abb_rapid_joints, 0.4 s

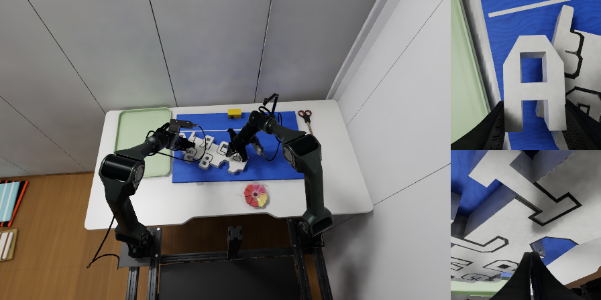R joints 22 127 -86 38 60 73, 337 -33 74, -18 51 -84, -95 -32 1, 0. L joints -19 107 -60 10 23 -17, 394 181 84, 40 -7 -91, -20 -98 -1, 42. Camera -169 14 1057, 47 -3 -88, -6 -100 0
T_ROB_R: MoveAbsJ [22.1,126.8,-85.9,38.0,60.1,73.5], vmax, fine, tool0;
T_ROB_R: g_MoveTo 0.0;
T_ROB_L: MoveAbsJ [-18.9,106.9,-60.1,10.1,23.4,-16.5], vmax, fine, tool0;
T_ROB_L: g_MoveTo 42.0;

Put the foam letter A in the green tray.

T_ROB_R: MoveAbsJ [22.0,126.8,-86.0,38.0,59.6,73.5], vmax, fine, tool0;
T_ROB_L: MoveAbsJ [-10.7,111.0,-66.6,4.3,23.6,-7.1], vmax, fine, tool0;
T_ROB_L: g_MoveTo 21.8;
